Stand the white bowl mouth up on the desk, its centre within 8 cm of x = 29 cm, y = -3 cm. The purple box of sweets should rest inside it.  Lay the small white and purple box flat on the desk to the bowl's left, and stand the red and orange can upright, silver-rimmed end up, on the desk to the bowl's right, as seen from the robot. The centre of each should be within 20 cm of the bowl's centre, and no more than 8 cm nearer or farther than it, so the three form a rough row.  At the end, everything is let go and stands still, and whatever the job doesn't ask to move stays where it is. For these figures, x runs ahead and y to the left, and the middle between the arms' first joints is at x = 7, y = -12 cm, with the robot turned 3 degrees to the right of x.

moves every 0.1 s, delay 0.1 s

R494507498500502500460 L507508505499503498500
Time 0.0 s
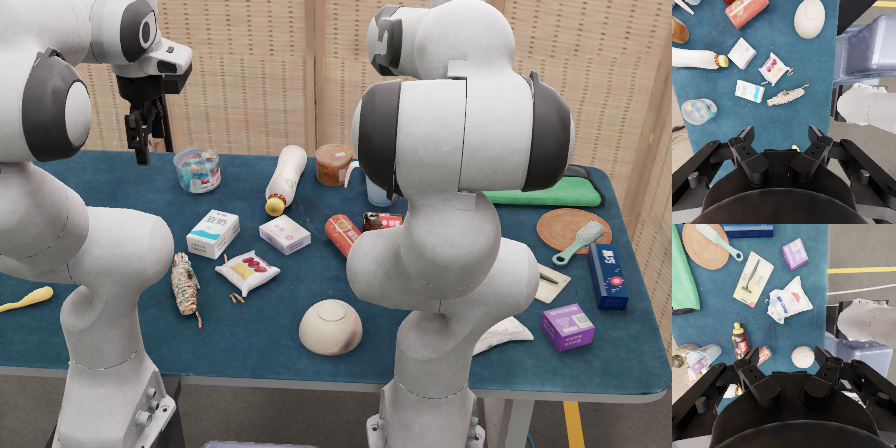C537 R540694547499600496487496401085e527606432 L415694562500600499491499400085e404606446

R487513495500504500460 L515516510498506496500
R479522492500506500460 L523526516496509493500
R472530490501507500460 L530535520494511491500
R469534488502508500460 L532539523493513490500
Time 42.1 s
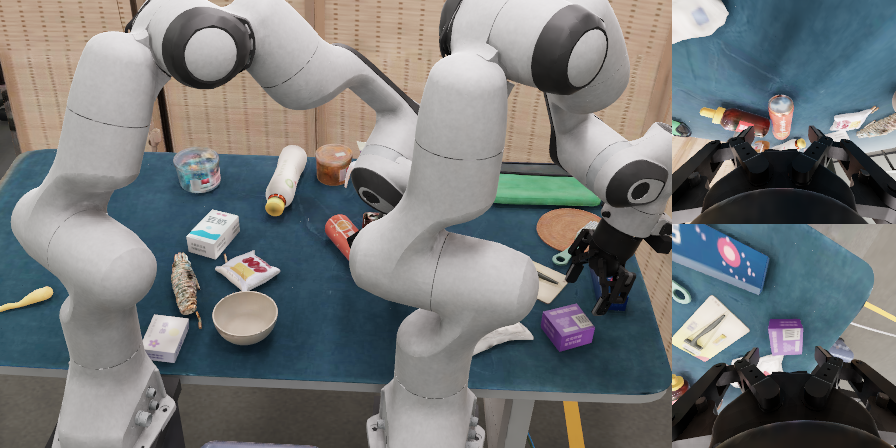C537 R605748527471595490529499404085e551604488 L513747566468576557412500452085e447617513

L493534518
L495531518
L497526516
L500517510
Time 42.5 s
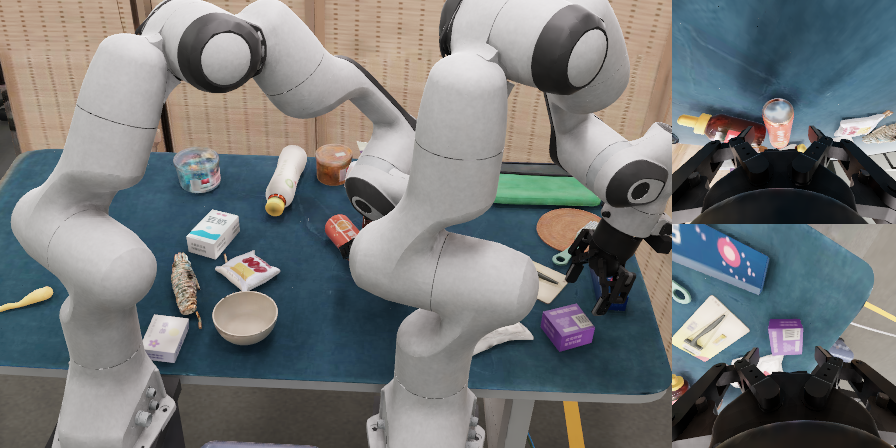C537 R605748527471595490529499404085e551604488 L509756571467576557413499451085e450621517

L501513508
L502511507
L501510507
L500510507
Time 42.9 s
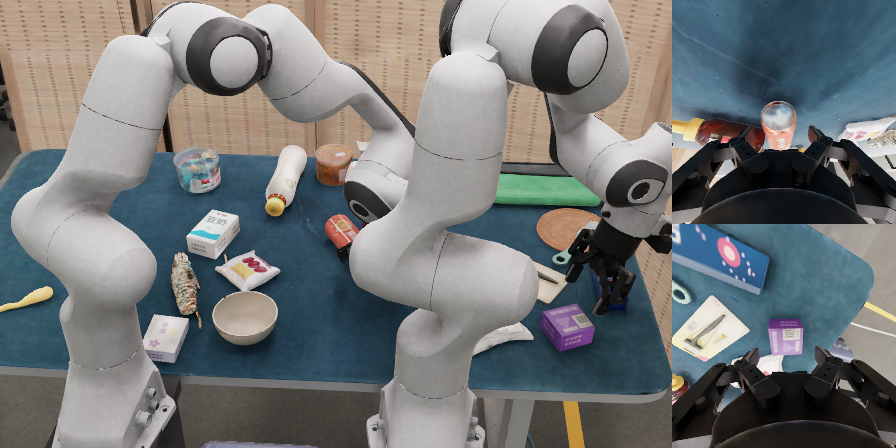C537 R605748527471595490529499404085e551604488 L508759573467575557413499451085e451623519

L500510506
L500510506
L500510506
L501509505
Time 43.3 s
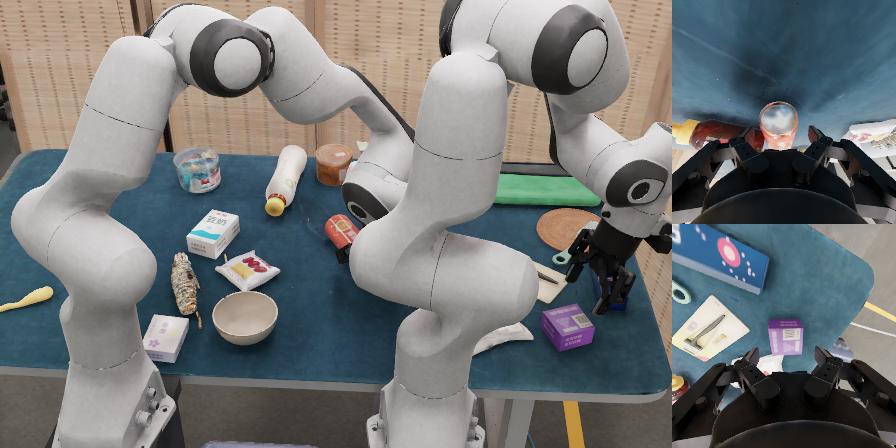C537 R605748527471595490529499404085e551604488 L508761575467575557413499451085e451624520

L501508504
L502506502
L503504501
L503503501
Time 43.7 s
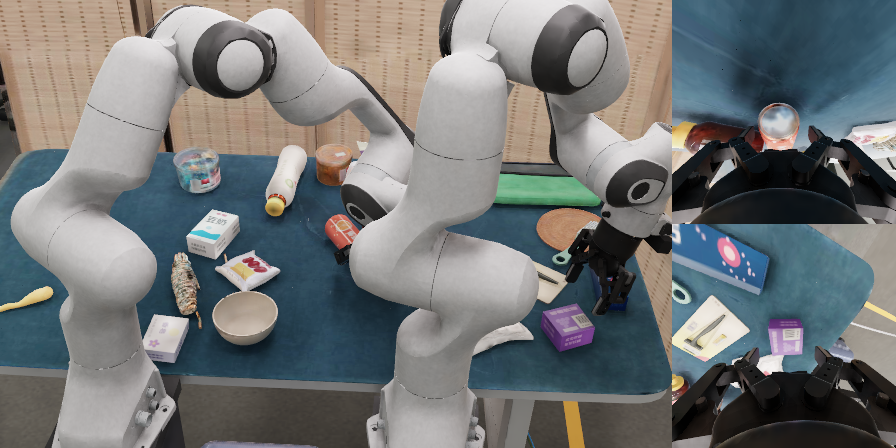C537 R605748527471595490529499404085e551604488 L507762576467575557413499451085e452625521

L503502501
L501502501
hold
hold
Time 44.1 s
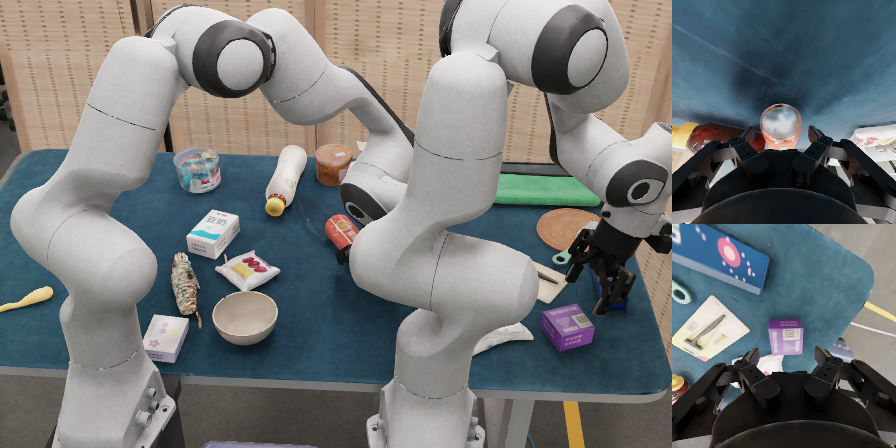C537 R605748527471595490529499404085e551604488 L508763576469577556412500452085e452625521

hold
L500500498
L500500498
L500499498
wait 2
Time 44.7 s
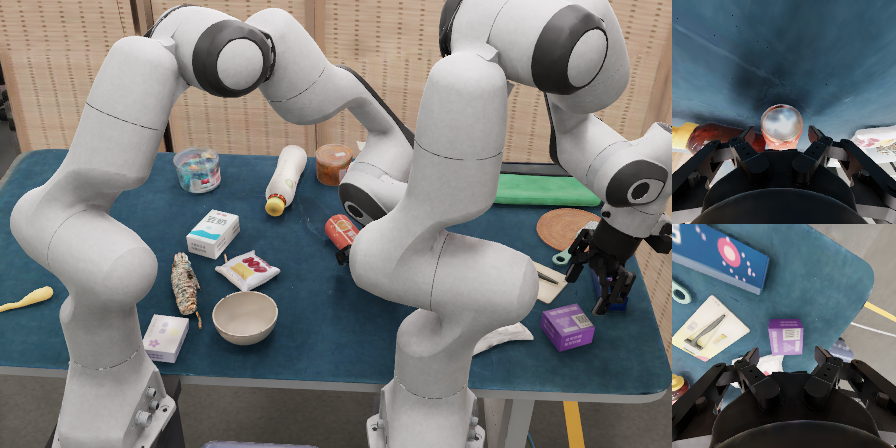C537 R605748527471595490529499404085e551604488 L508763576469577556412500452085e451626521

hold
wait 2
L498499500501500501460
L498499500501500501460
L498499500501500501460
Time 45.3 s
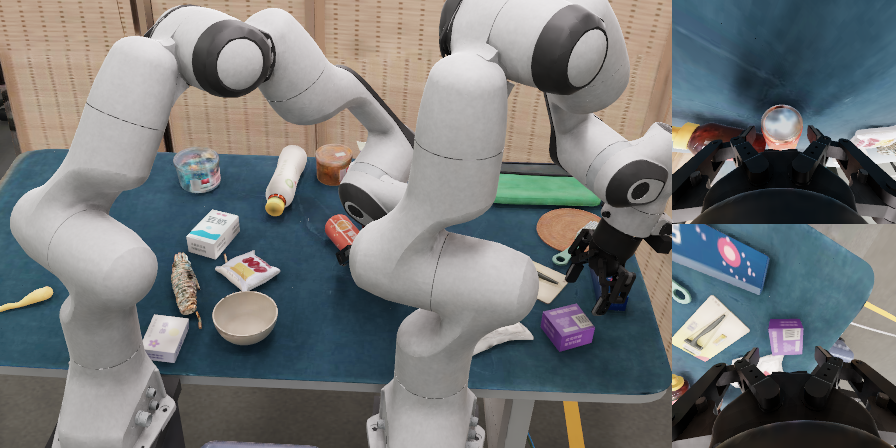C537 R605748527471595490529499404085e551604488 L508763576469577556412500452072e451626521

L498499499500500500460
L499499499500500500460
L499499500501500500460
L499499500500500500460
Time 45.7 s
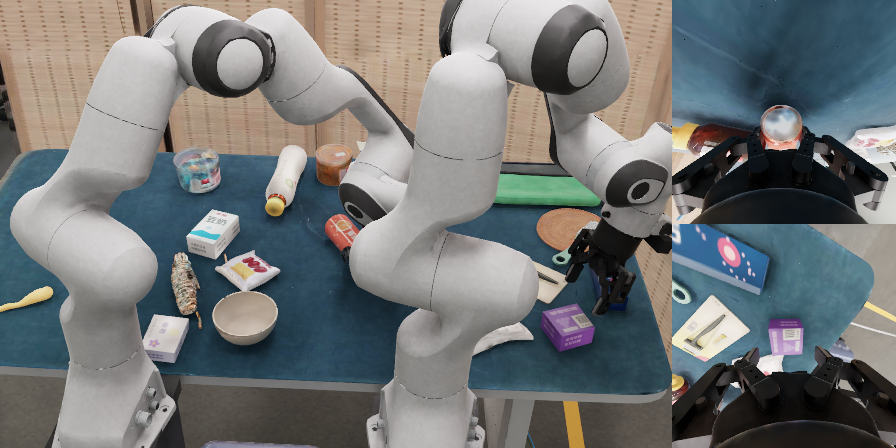C537 R605748527471595490529499404085e551604488 L508763576469577556412500452051e451626521

L499499500500500500460
L499499500500500500460
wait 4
R498508499500498500500 L499487500
R497516498501497500500 L499475500
R495523497501496500500 L499460500
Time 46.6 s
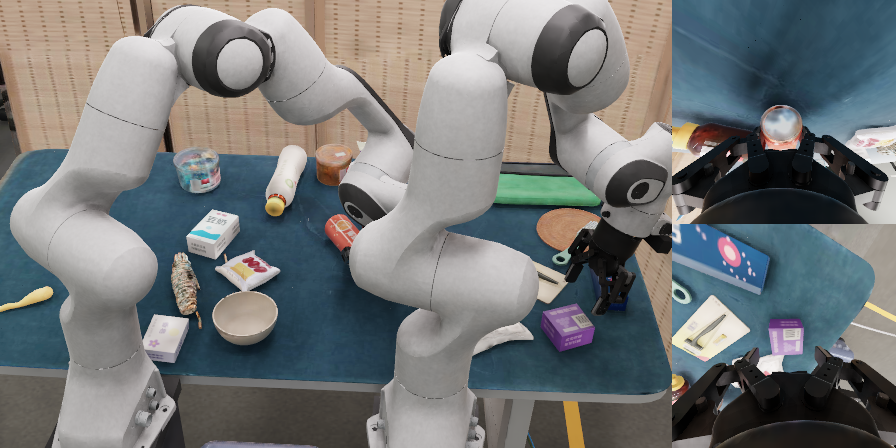C537 R604748527471595490529499404085e551605489 L508763576469577556412500452051e451625521

R495529495500496500500 L500447500
R496532493500496499500 L500438500
R498530493500496498500 L498435496497501500490
R500527493501497498500 L495436493494502500490
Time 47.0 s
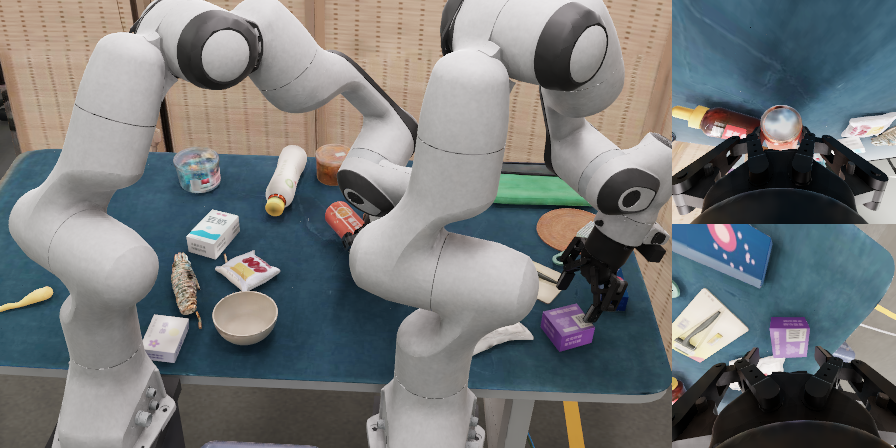C537 R601755527469594489531499405085e553607494 L509750576470578555413501451051e446619517

R500523493501498497500 L493437490492502499490
R502517494502498497500 L493452492494502499490
R502515494502498497500 L492460486488504497490
R501514494502498497500 L492467478482505494490
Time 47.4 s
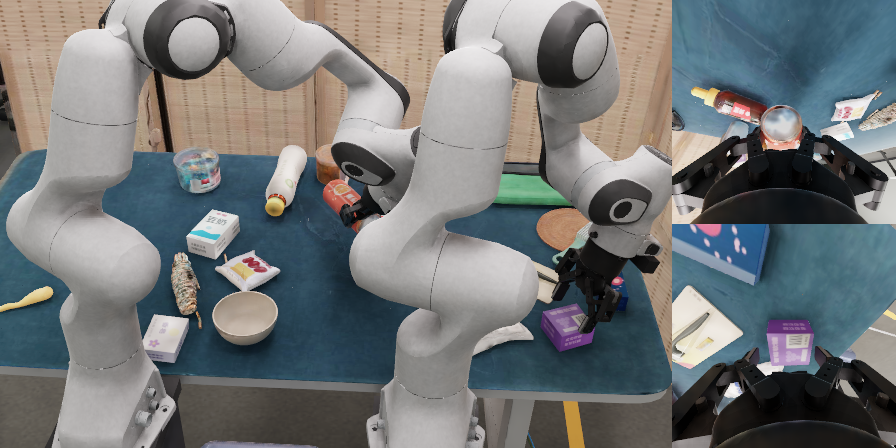C537 R600759526469594489531499405085e554609498 L507736573471581550413499452051e438611509

R502512494502498497500 L491473473477506492490
R502510494501498498500 L490473473476506491490
R503508495501498498500 L490474473476506490490
R504506495501498498500 L492475473477506489490
